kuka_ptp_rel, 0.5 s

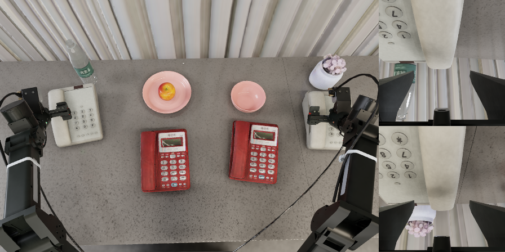R joints -24 131 121 -40 -17 -18, 562 -444 106, 66 1 -75, -1 100 1, 84. L joints 25 120 98 -19 10 8, 529 489 115, 76 20 -62, -26 97 0, 84. Camera 152 5 892, 39 1 -92, 4 -100 1

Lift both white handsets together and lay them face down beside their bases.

R: PTP_REL {A1 0.11, A2 -0.31, A3 -4.00, A4 3.70, A5 0.07, A6 0.08}
L: PTP_REL {A1 -0.04, A2 0.28, A3 -3.48, A4 3.79, A5 -0.12, A6 -0.06}
